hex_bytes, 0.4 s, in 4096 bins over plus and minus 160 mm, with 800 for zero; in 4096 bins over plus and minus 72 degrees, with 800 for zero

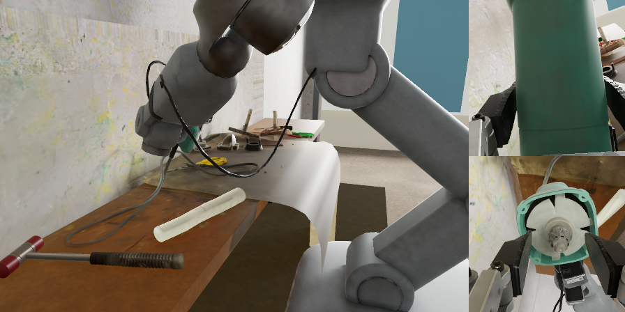R -70 31 1059, -31 80 -51, 93 16 -32, 47. L -104 124 1009, 11 4 99, 95 30 -12, 65. Camera 325, 0 25 97, 100 0 0

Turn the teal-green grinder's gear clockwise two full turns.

7F87FA7FF8037FC8038EF800800800800800800C25
